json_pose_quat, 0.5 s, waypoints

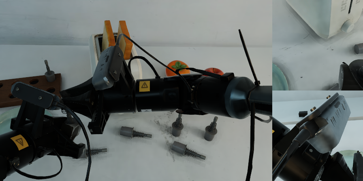R 311 146 214, 9 98 -17, 100 -9 0, 14. L 310 151 139, 76 -35 -55, -42 -91 -1, 26. Camera 19 29 507, 73 -2 -68, -1 -100 2
{"right": {"position": [0.311, 0.146, 0.214], "rotation": [0.435, -0.565, -0.515, -0.476], "gripper": 0.014}, "left": {"position": [0.310, 0.151, 0.139], "rotation": [0.098, 0.860, -0.191, 0.464], "gripper": 0.026}}

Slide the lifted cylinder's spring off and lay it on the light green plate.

{"right": {"position": [0.309, 0.148, 0.238], "rotation": [0.464, -0.593, -0.476, -0.455], "gripper": 0.010}, "left": {"position": [0.318, 0.189, 0.132], "rotation": [0.071, 0.874, -0.142, 0.460], "gripper": 0.000}}
